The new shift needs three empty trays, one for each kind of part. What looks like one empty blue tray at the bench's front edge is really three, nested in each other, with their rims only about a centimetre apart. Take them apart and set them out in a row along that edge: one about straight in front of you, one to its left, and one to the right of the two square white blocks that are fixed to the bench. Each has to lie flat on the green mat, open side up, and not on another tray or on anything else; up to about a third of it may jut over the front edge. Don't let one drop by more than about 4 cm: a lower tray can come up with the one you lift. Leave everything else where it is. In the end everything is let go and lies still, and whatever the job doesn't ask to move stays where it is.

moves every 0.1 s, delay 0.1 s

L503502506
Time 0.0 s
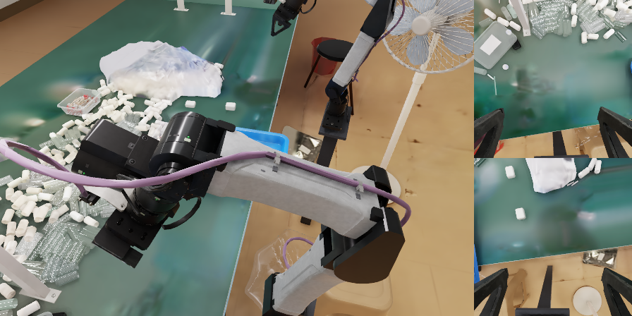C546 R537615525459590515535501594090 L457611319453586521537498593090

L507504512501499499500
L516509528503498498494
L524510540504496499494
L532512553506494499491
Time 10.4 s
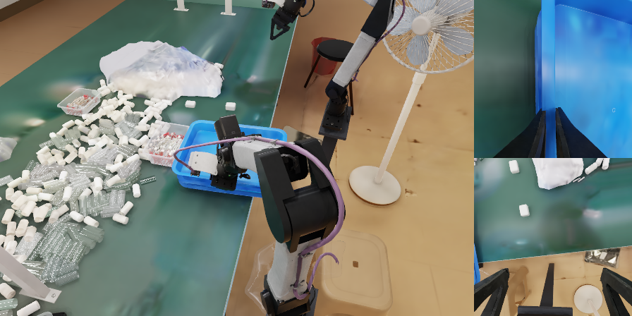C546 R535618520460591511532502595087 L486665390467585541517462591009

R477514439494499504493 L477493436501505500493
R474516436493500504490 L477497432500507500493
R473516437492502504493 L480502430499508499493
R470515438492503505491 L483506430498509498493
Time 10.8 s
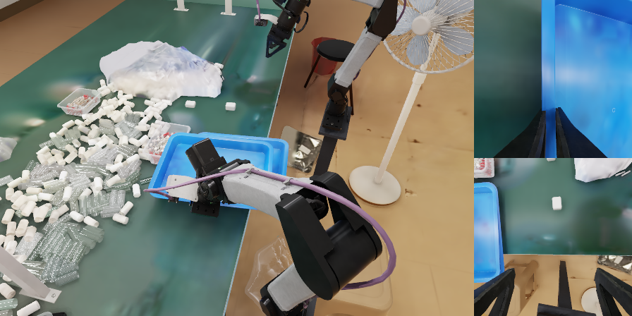C546 R529624498460592501522509597075 L474662367463583542514460591009

R468517438492504504494 L486508432498510497493
R466520436491503504490 L487510434499512497493
R466520436491503504493 L488511436500513496493
R467518439491503505492 L489511437501514496493
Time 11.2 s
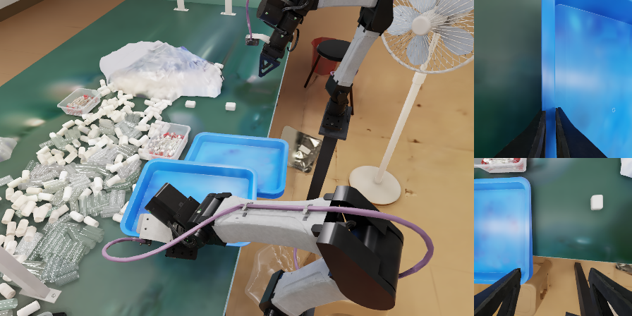C546 R521631475460591492517516597063 L462663340461584538511463592008

R468515442492503505495 L490512440502515496493
R472512452493503505494 L489511448503515496493
R475509460494502504500 L486506456505515498493
R480502473495503505500 L489509471506514499493
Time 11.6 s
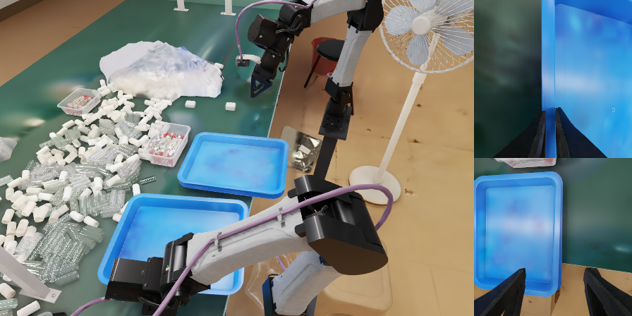C546 R514639457460590484515523596055 L456667314464586536510465593008

R483498481496503505500 L493516481507513499493
R487493489497502505500 L501524497507511498493
R489492494498502504500 L502528505507509499493
R491493496499502504500 L502523509507506500493
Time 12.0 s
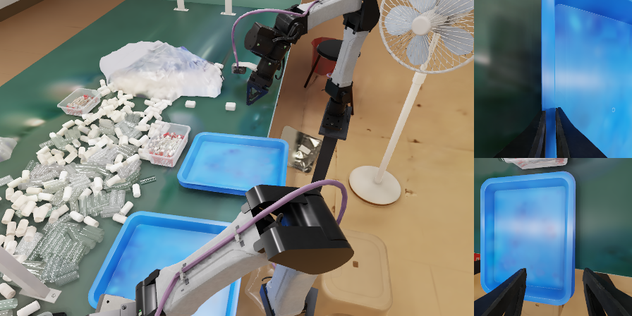C546 R511641451459589482516526595054 L452673304467586538517466592008

R492493496499501503500 L505522511507504498493
R493493497500501503500 L506518511508503497493
R493493497 L506516511507503497493
R494494498 L507514510506503496493
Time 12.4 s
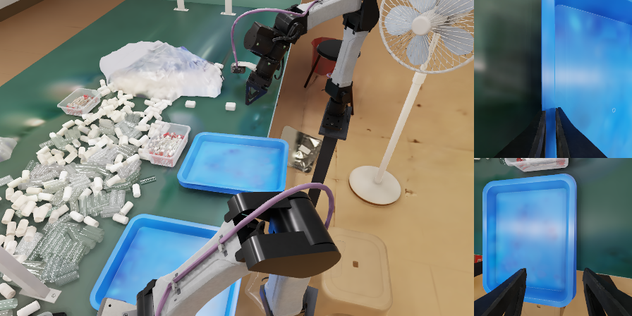C546 R510640451458589482516527595054 L451678304466585540520465591009

R497497499 L507511509505503496493
L508510509505502496493
L508509508504502496493
L508509508504502496493
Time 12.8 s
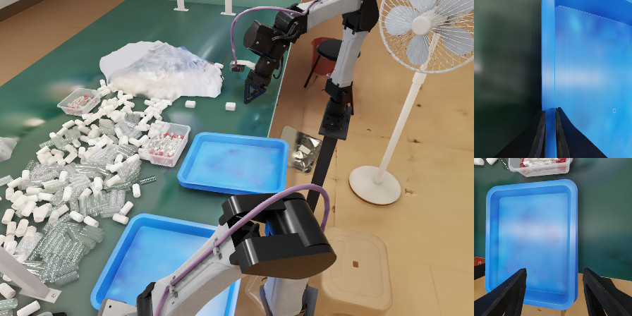C546 R509639451456588482516527595054 L451679305466584541520464591009

L508509508504502496493
L509508508504502496493
L508505507503502496492
L506502505502502497492
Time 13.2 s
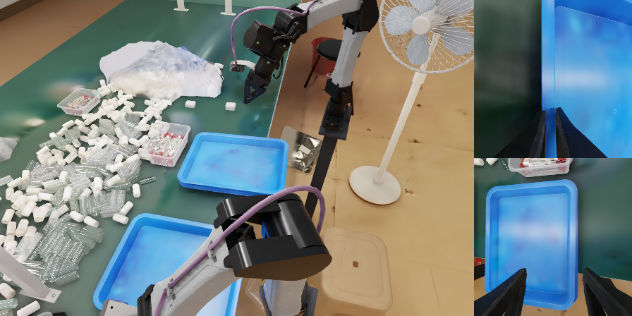C546 R509639451456588482516527595054 L451681305467584543520462590009

L505501504502501497492
L505500502
L504500502
L503500502
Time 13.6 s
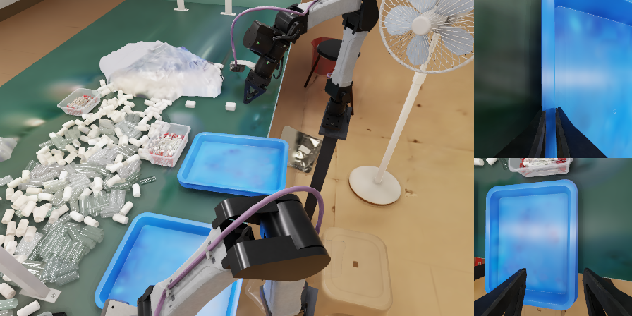C546 R509639451456588482516527595054 L452681306467584544521461590009

L503500502
L503500501
L503500501
L502500501
hold
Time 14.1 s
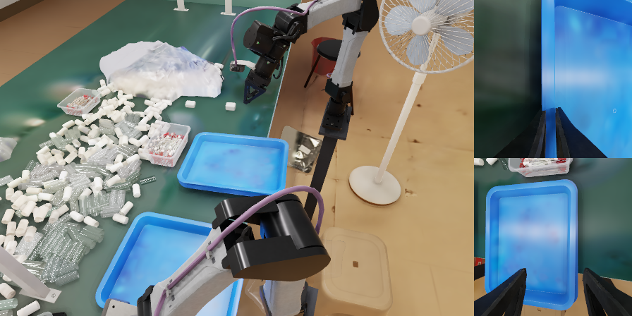C546 R509639451456588482516527595054 L452681306468584544521461589009

hold
hold
hold
L500500500500499500528
